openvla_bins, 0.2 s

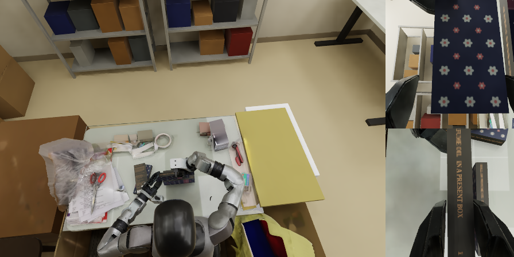R -72 215 1015, -55 51 66, -12 -83 54, 23. L -160 234 1025, 55 -69 47, 2 58 82, 80. Camera 1124, -2 -54 -84

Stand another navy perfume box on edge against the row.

131 131 128 127 127 127 35 120 132 129 119 128 125 255
